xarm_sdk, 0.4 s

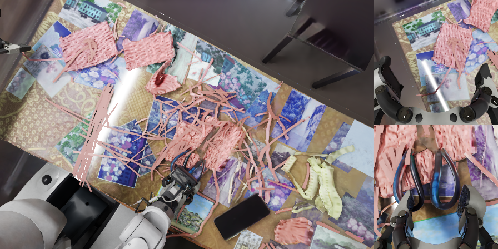R 392 -285 29, 71 -6 -70, -4 -100 4, 74. L 458 338 191, 78 -22 -59, -26 -97 2, 121. Camera 493 -207 879, 4 3 -100, 59 -81 0
right.set_servo_cartesian([391.5, -284.8, 28.9, 177.0, -45.5, -0.4])
right.set_gripper_position(518)
left.set_servo_cartesian([457.8, 337.5, 190.6, 178.0, -54.1, -13.5])
left.set_gripper_position(850)

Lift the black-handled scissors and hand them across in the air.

right.set_servo_cartesian([378.6, -279.9, 27.5, 176.7, -45.1, 1.4])
right.set_gripper_position(517)
